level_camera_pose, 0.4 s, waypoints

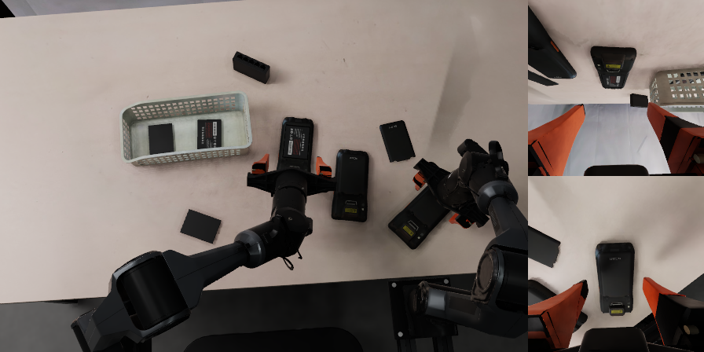R 351 1048 235, -1 100 -1, 69 0 -72, 85. L 56 1004 299, 8 69 72, -100 4 7, 95. Camera 1105, 0 96 26, 100 0 0
R588762309499600499569500428085 L514751325508569572400504507095

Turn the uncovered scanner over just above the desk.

R588762309500600499569499427085 L517761324509567573401500512096
